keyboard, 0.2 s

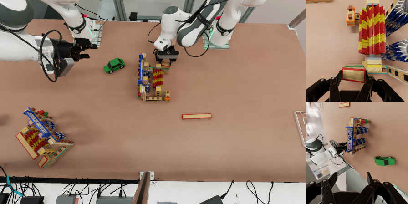R -282 562 440, 59 66 45, -71 70 -9, 82. L 86 842 554, 0 98 -22, -100 0 2, 63. Camera 935, 0 95 32, 100 0 0

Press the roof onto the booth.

L> f1 x40
